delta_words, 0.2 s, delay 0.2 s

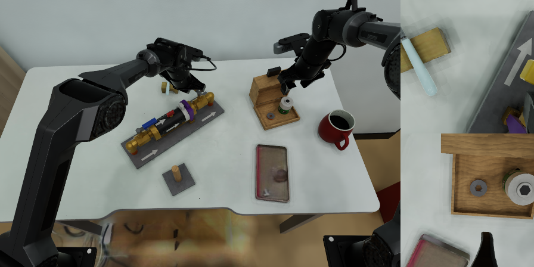R 249 564 461, -6 99 9, 93 2 36, 59. L -63 625 509, 13 95 28, 90 1 -44, 0. Camera 728, -3 87 48, 100 3 0

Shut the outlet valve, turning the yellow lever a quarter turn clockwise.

R right 2 up 10 away 4 tipaway 2 ccw 1 tipright 1 open 1 L right 3 up 6 away 6 tipaway 1 tipright 1
